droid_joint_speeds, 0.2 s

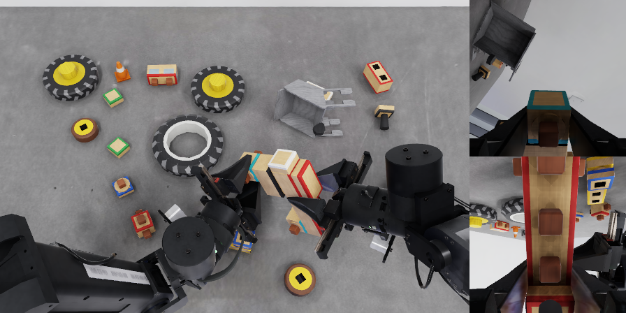R joints 22 68 36 -6 -32 157, 275 -96 150, 43 74 -52, -86 50 -1, 31. L joints -57 103 34 69 -29 -120, 311 -25 158, 89 -46 -3, 26 44 86, 31. Camera -3 2 716, 51 0 -86, 1 -100 1

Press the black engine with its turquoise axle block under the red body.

[-0.01, -0.02, 0.00, 0.05, 0.00, 0.04, 1.00, 0.03, -0.02, -0.01, -0.06, -0.03, 0.01, 1.00]
